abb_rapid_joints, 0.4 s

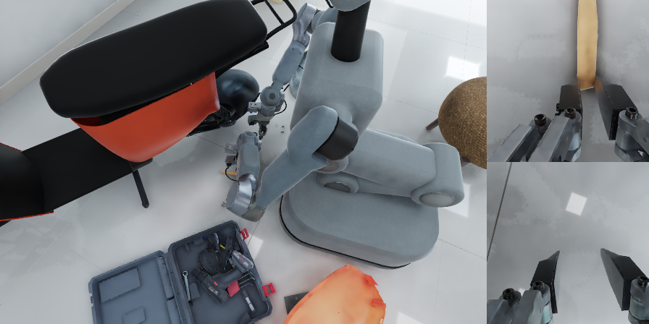R joints -28 33 -65 109 101 -23 49, 226 -215 82, 9 2 -100, 23 -97 0, 37. L joints 34 -71 58 -81 -110 6 -65, 287 1 13, 14 1 -99, 9 -100 0, 15. Camera 94 626 1244, 13 -49 -86, -96 -27 1
T_ROB_R: MoveAbsJ [-28.4,32.8,-65.1,108.7,100.8,-22.7,48.7], vmax, fine, tool0;
T_ROB_R: g_MoveTo 37.0;
T_ROB_L: MoveAbsJ [33.9,-71.0,57.6,-80.8,-109.6,6.2,-65.1], vmax, fine, tool0;
T_ROB_L: g_MoveTo 15.0;

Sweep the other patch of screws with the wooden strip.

T_ROB_R: MoveAbsJ [-31.3,35.1,-63.3,109.3,104.6,-14.4,54.3], vmax, fine, tool0;
T_ROB_R: g_MoveTo 36.0;
T_ROB_L: MoveAbsJ [32.1,-66.8,57.6,-89.3,-110.4,8.2,-68.1], vmax, fine, tool0;
T_ROB_L: g_MoveTo 35.6;
